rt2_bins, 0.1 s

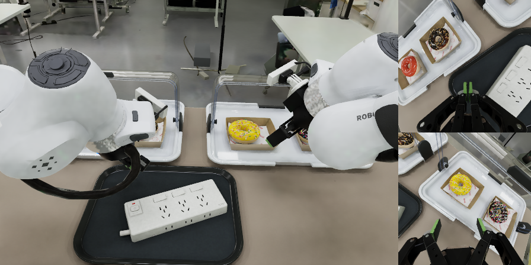R 481 -210 115, 50 19 -85, 60 -78 18, 88. L 396 150 81, 44 -7 -90, -50 -84 -18, 8. Camera -70 11 538, 79 -2 -61, 0 -100 4

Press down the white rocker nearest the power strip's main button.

0 128 128 128 128 128 128 0 124 125 128 130 128 128 255
